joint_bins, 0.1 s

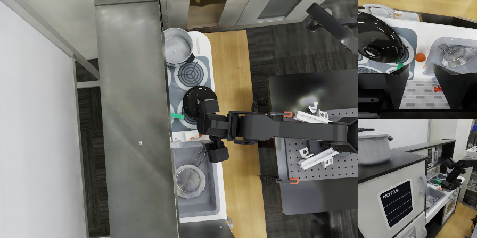R joints -9 113 94 -45 -7 165, 477 -50 125, 44 6 -89, -13 99 0, 51. Camera 551 -48 1002, 0 -6 -100, -100 7 0

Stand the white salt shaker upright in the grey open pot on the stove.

128 130 127 132 128 127 153
